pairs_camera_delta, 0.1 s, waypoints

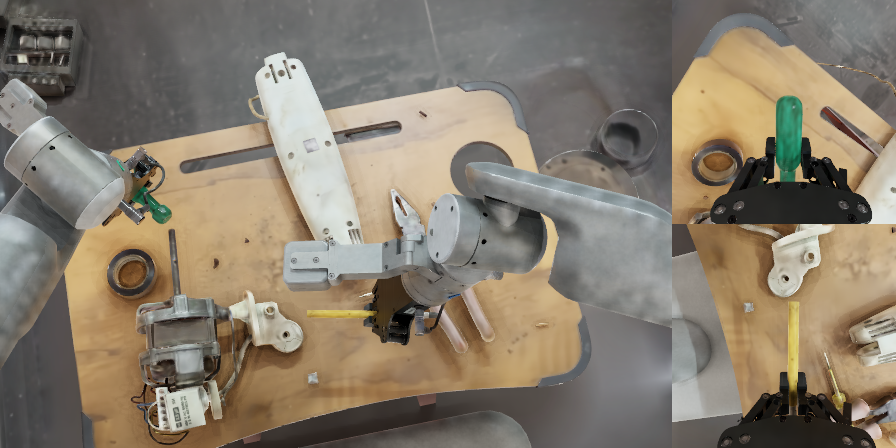R 42 100 922, -33 35 87, 2 -92 38, 6. L -231 -39 962, -2 1 100, 65 -76 2, 22. Camera 991, 0 -29 -96

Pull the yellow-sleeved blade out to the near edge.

R: position x=+20 y=+52 z=+16 rotation rx=+2.2 ry=-0.3 rz=-3.0 grip=-6 | L: position x=-16 y=-4 z=+28 rotation rx=-7.8 ry=-1.7 rz=+13.1 grip=-22
